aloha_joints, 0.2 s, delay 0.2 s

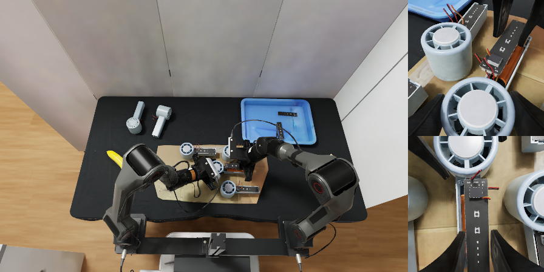R joints 29 99 -48 23 36 -77, 247 -108 67, 3 30 -95, 100 -3 2, 20. L joints -47 118 -30 16 -53 -1, 244 -18 49, 41 -75 -52, -87 -49 0, 59. Camera -110 30 1013, 46 1 -89, 2 -100 0
[-0.812, 2.057, -0.525, 0.275, -0.920, -0.020, 0.59, 0.504, 1.723, -0.841, 0.399, 0.622, -1.350, 0.20]

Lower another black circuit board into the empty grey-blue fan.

[-0.812, 2.057, -0.525, 0.275, -0.920, -0.020, 0.18, 0.545, 1.747, -0.833, 0.355, 0.600, -1.274, 0.14]
